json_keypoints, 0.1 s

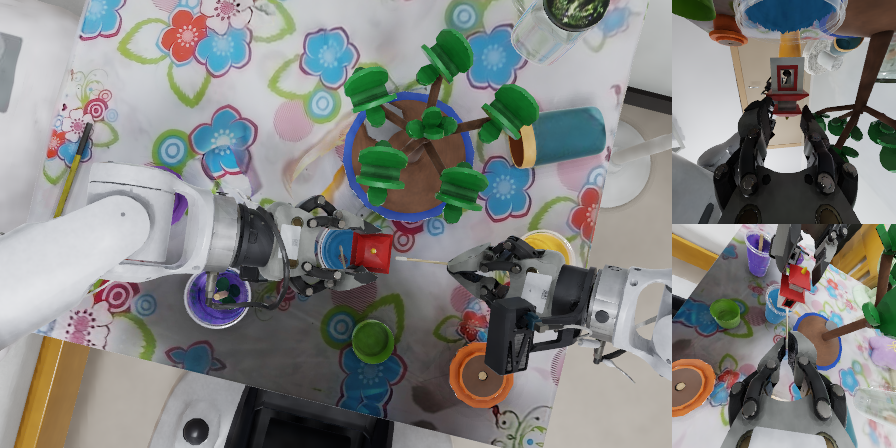R 313 -75 133, 1 89 -45, 90 18 38, 2. L 305 25 165, 11 -92 -37, 99 13 -1, 36. Camera 281 65 849, 6 0 -100, 24 -97 2
{"right": {"points": [312.4, -182.2, 186.7, 303.4, -77.1, 128.4, 323.5, -73.0, 137.0]}, "left": {"points": [291.3, 135.2, 209.5, 333.0, 28.3, 164.4, 277.2, 21.2, 164.7]}}

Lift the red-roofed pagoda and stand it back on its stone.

{"right": {"points": [315.8, -182.1, 184.6, 308.4, -76.6, 127.1, 326.4, -72.9, 135.1]}, "left": {"points": [291.0, 135.0, 209.3, 327.1, 27.4, 164.2, 282.3, 21.8, 164.5]}}
